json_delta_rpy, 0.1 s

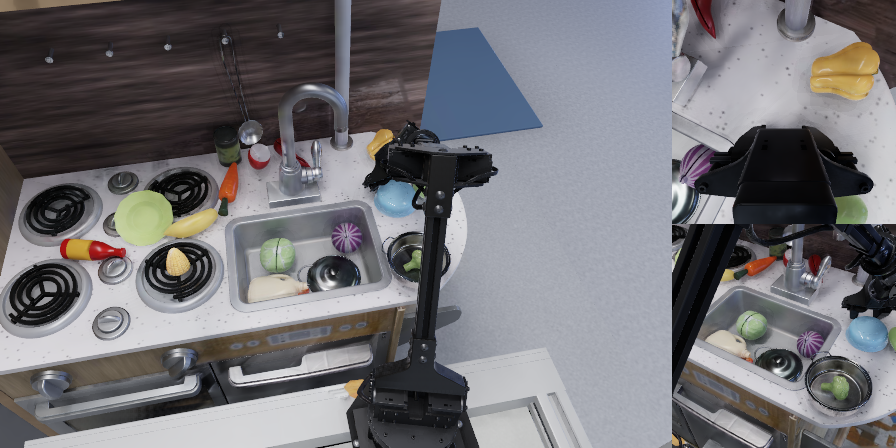R 442 -72 22, 42 21 -88, 45 -89 1, 34. Camera -181 122 711, 61 -11 -79, -18 -98 0

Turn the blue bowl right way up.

{"arm": {"position": {"x": -9.6, "y": -2.2, "z": 0.8}, "rotation": {"roll": -0.1, "pitch": 0.0, "yaw": 0.1}}}
